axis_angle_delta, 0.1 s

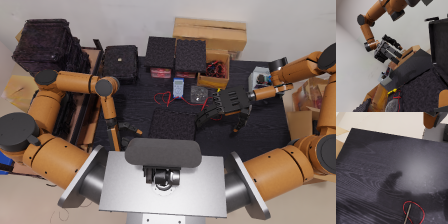R 253 -278 243, -38 -17 -91, -41 -85 33, 150, tips -93 -47 167, -183 -206 116, -159 -230 113, -37 -90 43, -19 -109 36. L 142 135 244, 30 -89 -34, -95 -29 -6, 84, tips -96 67 155, -128 154 151, -103 174 150, -37 91 41, -19 109 34. Camera -141 -19 1194, 42 3 -91, 5 -100 -1

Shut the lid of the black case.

right position: 0.0 0.0 0.0; rotation: 0.80 0.48 0.36 0.1; gripper: 15.0; thumb: 0.0 0.0 0.0; index: 0.0 0.0 0.0; middle: 0.0 0.0 0.0; ring: 0.0 0.0 0.0; little: 0.0 0.0 0.1
left position: 1.1 -0.2 0.9; rotation: -0.42 -0.54 0.72 0.2; gripper: 8.2; thumb: 0.0 0.0 0.0; index: 0.0 0.0 0.0; ring: 0.0 0.0 0.1; little: 0.0 0.0 0.0
